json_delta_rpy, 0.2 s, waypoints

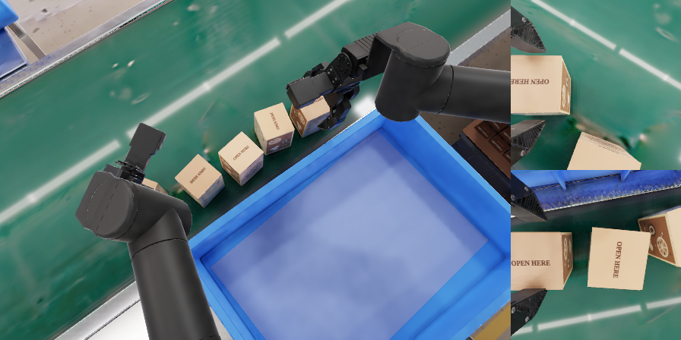R 613 -149 87, 19 11 -97, 97 -18 17, 85. L 678 282 88, 30 -2 -96, -82 -52 -24, 87. Camera 377 191 844, 24 -18 -95, -60 -80 0

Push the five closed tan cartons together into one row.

{"right": {"position": {"x": 0.1, "y": -1.8, "z": 0.2}, "rotation": {"roll": 0.2, "pitch": -0.2, "yaw": -0.8}, "grip": 0.60}, "left": {"position": {"x": -0.4, "y": 2.4, "z": 0.6}, "rotation": {"roll": 0.4, "pitch": -0.2, "yaw": 0.4}, "grip": 0.62}}
